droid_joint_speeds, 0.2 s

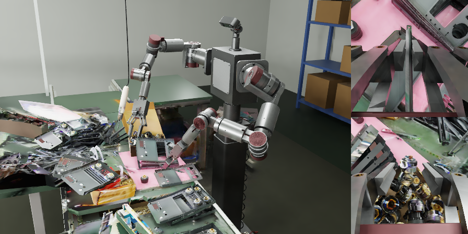R joints 3 82 -22 -54 99 37 21, 535 -35 118, 37 43 -82, 70 -71 -6, 46. L joints 57 53 -52 -99 -59 63 2, 443 260 57, 26 -54 -80, -82 -56 11, 10. Camera 938 1738 880, -32 -88 -34, -94 34 0

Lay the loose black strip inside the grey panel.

[-0.02, 0.01, 0.01, 0.04, 0.00, 0.00, -0.02, 0.45, 0.04, -0.01, -0.01, -0.02, 0.01, -0.02, 0.00, 1.00]
